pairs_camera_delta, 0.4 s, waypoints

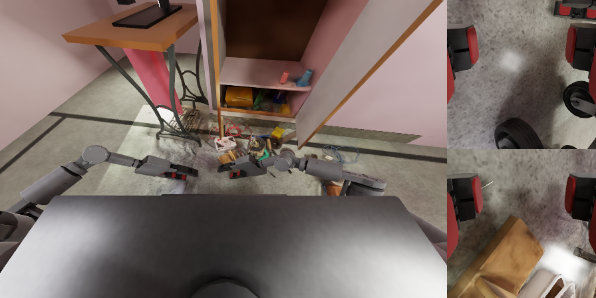R 19 177 923, -66 30 69, -73 -50 -48, 106. L -219 173 808, 69 34 64, 73 -32 -61, 106. Base. Camera 931, 0 -54 -84

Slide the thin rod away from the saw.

R: position x=-1 y=+1 z=-4 | L: position x=+0 y=+0 z=+0 rotation rx=+0.2 ry=+0.3 rz=+0.1 | base forward=+0 left=+0 turn_left=+0.0
